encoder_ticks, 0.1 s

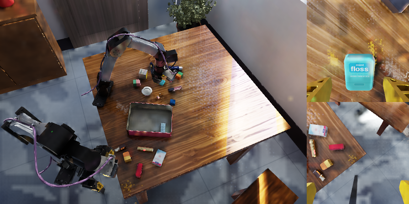R joints -14 77 98 -84 -6 -11, 273 -277 311, 46 0 -89, -1 -100 -1, 93. L joints 30 115 79 -52 2 46, 328 411 32, 6 -1 -100, -27 -96 0, 57. Camera 495 -430 1084, -14 53 -84, 97 24 -1
1893,2928,3161,1093,1976,1920,93,2390,3354,2950,1456,2075,2566,57

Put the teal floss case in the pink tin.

1893,2928,3161,1093,1976,1920,93,2392,3362,2937,1482,2077,2574,58
